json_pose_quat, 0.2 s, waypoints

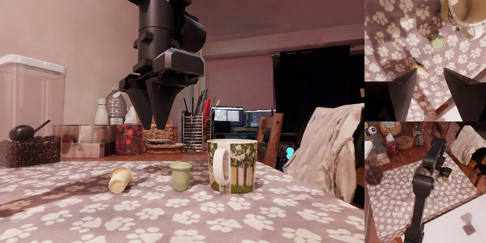R 291 -281 111, -3 2 -100, -83 -56 1, 45. Camera -43 -326 102, 100 -1 3, -1 -100 0
{"arm": {"position": [0.291, -0.281, 0.111], "rotation": [0.001, -0.883, 0.469, 0.016], "gripper": 0.045}}

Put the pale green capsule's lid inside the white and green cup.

{"arm": {"position": [0.292, -0.306, 0.103], "rotation": [0.004, -0.800, 0.600, 0.016], "gripper": 0.046}}
